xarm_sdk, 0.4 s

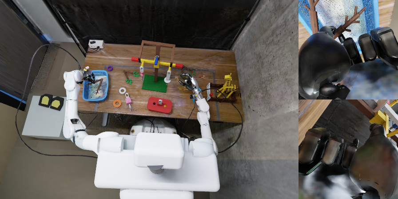R 547 -179 206, 22 97 10, -97 22 1, 41, tips -31 -135 240, -28 -186 242, -7 -144 142, 13 -145 137, 32 -150 128. L 517 515 137, -25 -20 -95, 83 45 -32, 9, tips -29 159 227, -31 179 230, -12 152 144, 5 158 133, 24 163 123. Camera -47 28 1254, 36 2 -93, 6 -100 0
right.set_servo_cartesian([547.5, -178.7, 205.5, 3.9, 84.5, 80.9])
right.set_gripper_position(370)
right.move_thumb(-30.5, -135.2, 240.5)
right.move_index(-28.2, -186.3, 241.5)
right.move_middle(-7.4, -143.9, 141.8)
right.move_ring(12.7, -145.4, 137.0)
right.move_little(32.0, -150.1, 128.3)
left.set_servo_cartesian([517.5, 515.2, 136.9, -161.6, 3.0, 119.5])
left.set_gripper_position(85)
left.move_thumb(-28.7, 159.3, 227.3)
left.move_index(-31.5, 179.1, 229.6)
left.move_middle(-12.2, 152.4, 144.0)
left.move_ring(5.4, 158.3, 132.9)
left.move_little(23.9, 162.6, 123.2)

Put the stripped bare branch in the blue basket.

right.set_servo_cartesian([547.4, -178.7, 205.5, 3.8, 84.5, 80.9])
right.set_gripper_position(395)
right.move_thumb(-30.5, -135.4, 240.4)
right.move_index(-28.1, -185.9, 241.4)
left.set_servo_cartesian([519.0, 529.2, 93.4, -160.0, 0.5, 119.5])
left.set_gripper_position(0)
left.move_index(-31.3, 178.4, 229.4)
